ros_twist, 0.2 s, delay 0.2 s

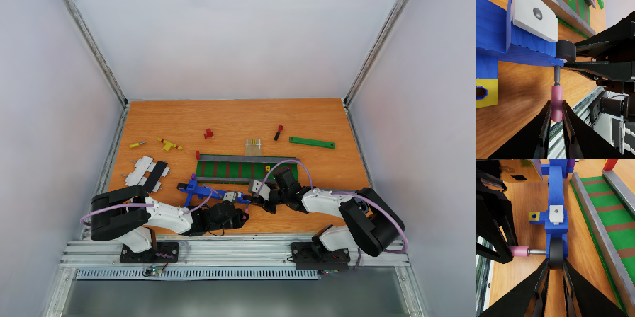R 187 -72 39, 15 72 -67, 98 -20 1, 16. L 121 -33 38, 31 -68 -67, -15 -73 67, 14. Camera -173 -9 944, 52 0 -85, 0 -100 0

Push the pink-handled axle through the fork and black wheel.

right_twist: {linear: {x: 0.002, y: -0.002, z: -0.001}, angular: {x: -0.01, y: -0.05, z: 0.00}}
right_gripper: {position: 0.000}
left_twist: {linear: {x: 0.000, y: 0.000, z: 0.000}, angular: {x: -0.14, y: 0.03, z: -0.02}}
left_gripper: {position: 0.000}
